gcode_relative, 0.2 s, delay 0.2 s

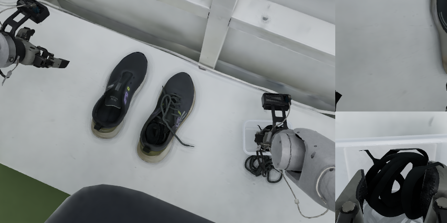R 476 -180 41, 31 12 -94, 37 -93 0, 56. L 406 432 182, 48 -16 -86, -17 -98 9, 111. Camera 195 3 1022, 22 10 -97, 42 -91 0

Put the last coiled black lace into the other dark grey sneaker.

T1 G91 G1 X-12.1 Y39.3 Z18.1 A1.3 B1.0 C0.2 S50.7
T2 G91 G1 X0.0 Y0.0 Z0.0 A0.0 B0.0 C0.0 S111.9
